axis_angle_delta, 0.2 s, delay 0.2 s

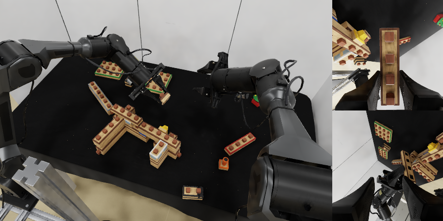R 349 -133 290, 41 69 -60, -80 -5 -60, 47. L 334 -21 201, -11 -77 -63, 78 -46 43, 31. Camera -133 -193 736, 60 20 -77, 32 -95 0

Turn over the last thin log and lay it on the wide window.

right position: -2.5 -5.1 -2.4; rotation: -0.85 -0.46 0.25 20.5; gripper: 4.8
left position: -4.4 -1.0 -2.7; rotation: 0.63 -0.37 -0.68 19.2; gripper: 0.0
